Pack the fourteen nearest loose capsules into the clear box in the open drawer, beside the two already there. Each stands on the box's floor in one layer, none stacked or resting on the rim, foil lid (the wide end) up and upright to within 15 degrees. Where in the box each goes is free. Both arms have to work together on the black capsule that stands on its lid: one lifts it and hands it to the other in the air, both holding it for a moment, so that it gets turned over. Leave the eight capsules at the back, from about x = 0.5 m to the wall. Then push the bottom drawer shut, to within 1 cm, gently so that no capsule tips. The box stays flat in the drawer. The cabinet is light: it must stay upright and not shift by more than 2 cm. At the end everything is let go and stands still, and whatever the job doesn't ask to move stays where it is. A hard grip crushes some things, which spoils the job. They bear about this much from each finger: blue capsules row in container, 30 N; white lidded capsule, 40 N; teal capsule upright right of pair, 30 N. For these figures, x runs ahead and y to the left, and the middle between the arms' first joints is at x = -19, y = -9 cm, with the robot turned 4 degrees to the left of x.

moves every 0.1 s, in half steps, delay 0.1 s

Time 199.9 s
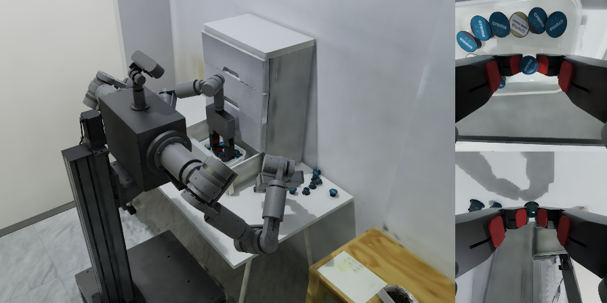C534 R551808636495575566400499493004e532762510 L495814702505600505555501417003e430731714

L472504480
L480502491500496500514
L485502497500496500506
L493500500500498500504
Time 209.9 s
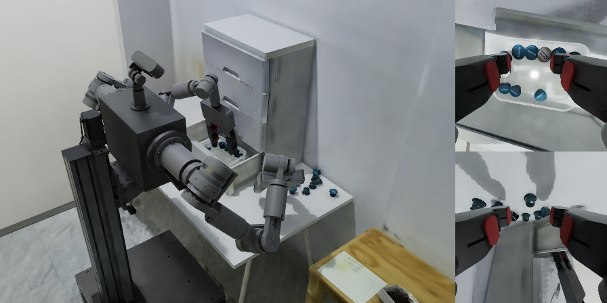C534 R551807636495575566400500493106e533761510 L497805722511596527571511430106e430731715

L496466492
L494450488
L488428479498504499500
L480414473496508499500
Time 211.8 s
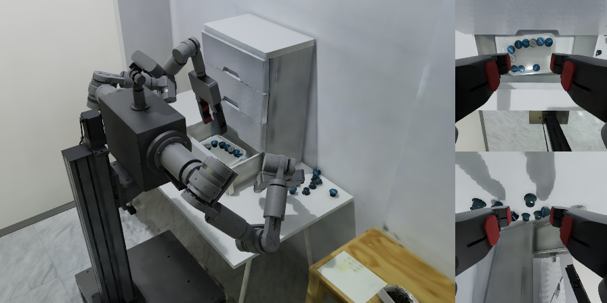C534 R551807636495575566400500493106e533761510 L487769709518597515555503416106e431711721

L532566528514490500500e500526497
L537580531516488499500e501536491
L542586535517486497500
L536582533516488499500
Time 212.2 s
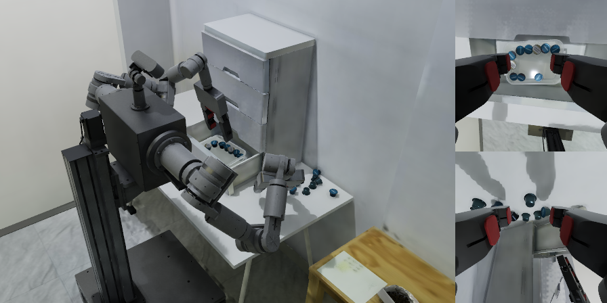C534 R551807636495575566400500493106e533761510 L494782715517595526561510421106e431716720

L529574528513492499500
L521560522506496499500e497556476
L513550519e493558478
L508542513
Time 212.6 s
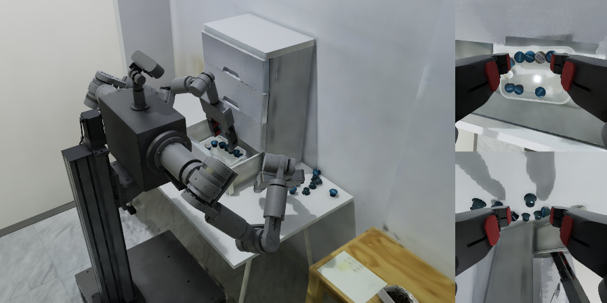C534 R551807636495575566400500493106e533761510 L499797721516593533565515426106e431726716

L506536509
L505526506
L505520503e497526483
L503516502e499528480
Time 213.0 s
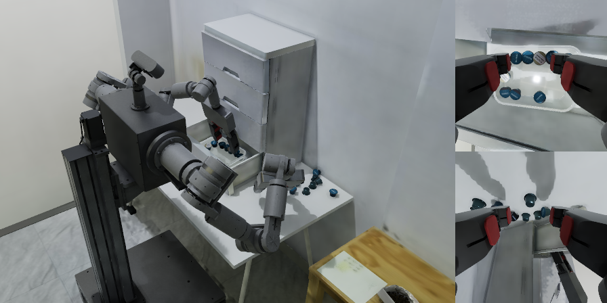C534 R551807636495575566400500493106e533761510 L500803723516593533565515425106e430731715

L499514502
L500508497
L498504499
L496502495
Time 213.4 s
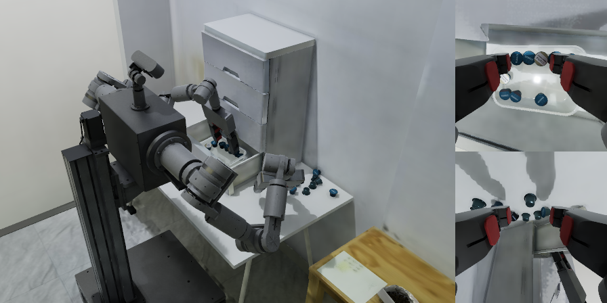C534 R551807636495575566400500493106e533761510 L501804723516593533565515426106e429734713

L494502491e502516484
L493502493e500518483
L493502493
L496498495
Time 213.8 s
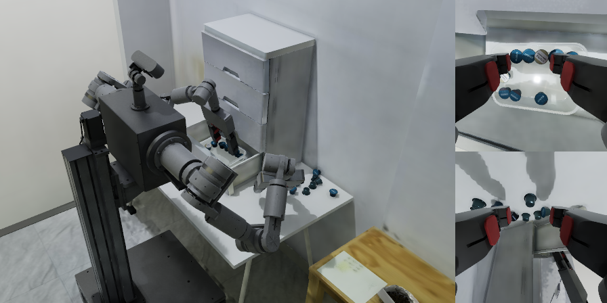C534 R551807636495575566400500493106e533761510 L499805722516593533565515426106e429736711

L498496496
L497492498
L497486498
L494470491
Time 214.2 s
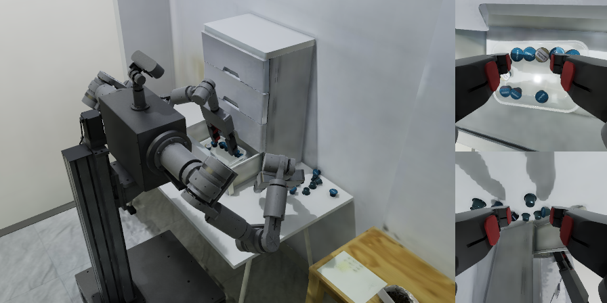C534 R551807636495575566400500493106e533761510 L498804721515593533565516426106e430735711

L492454487
L485432480497502500500
L476418471493506500500
L469406468487510501500
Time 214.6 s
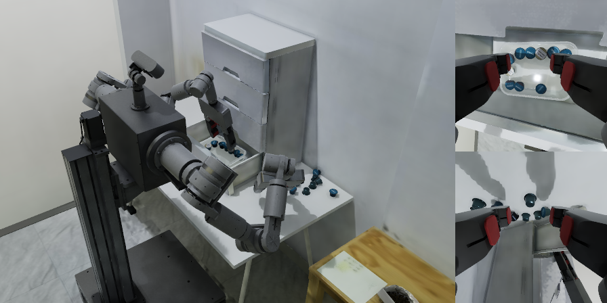C534 R551807636495575566400500493106e533761510 L495791717516594531564514424106e432729711

L463404469483512503500e506428536
L463408469482514502500e499422546
L464414472483514500500
L474440481490510500500
